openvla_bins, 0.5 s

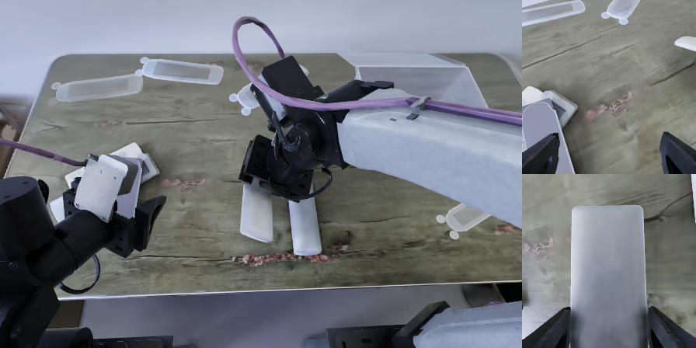R -1 15 521, -37 32 87, 90 37 25, 50. L -189 31 471, 33 -43 84, 91 39 -15, 67. Camera 557, 3 -47 -88

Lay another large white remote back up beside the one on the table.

132 142 150 169 158 92 105 96 144 146 86 106 89 191
